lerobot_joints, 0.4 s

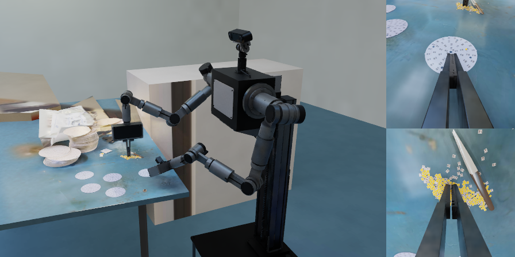R joints 148 -98 -66 -64 -27 115 73, 570 -334 15, 1 -1 -100, -100 3 -1, 2. L joints -97 -99 143 -97 -12 51 14, 508 -83 17, 36 -77 -52, -91 -42 -1, 0. Torso joints 647. Base. Camera 883 1516 837, -33 -88 -34, -94 35 0
{"right_j1.pos": 147.7, "right_j2.pos": -98.4, "right_j3.pos": -66.5, "right_j4.pos": -64.0, "right_j5.pos": -27.2, "right_j6.pos": 115.5, "right_j7.pos": 72.7, "right_grip.pos": 2, "left_j1.pos": -96.7, "left_j2.pos": -99.0, "left_j3.pos": 143.1, "left_j4.pos": -97.1, "left_j5.pos": -12.4, "left_j6.pos": 50.6, "left_j7.pos": 14.1, "left_grip.pos": 0, "t1.pos": 647.4, "forward.pos": 0.0, "left.pos": 0.0, "turn_left.pos": 0.0}

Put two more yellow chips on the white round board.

{"right_j1.pos": 148.7, "right_j2.pos": -99.0, "right_j3.pos": -66.9, "right_j4.pos": -64.6, "right_j5.pos": -27.5, "right_j6.pos": 117.4, "right_j7.pos": 73.0, "right_grip.pos": 1, "left_j1.pos": -97.0, "left_j2.pos": -99.1, "left_j3.pos": 143.1, "left_j4.pos": -96.9, "left_j5.pos": -12.6, "left_j6.pos": 51.4, "left_j7.pos": 13.9, "left_grip.pos": 0, "t1.pos": 647.4, "forward.pos": -0.1, "left.pos": -0.1, "turn_left.pos": 0.0}
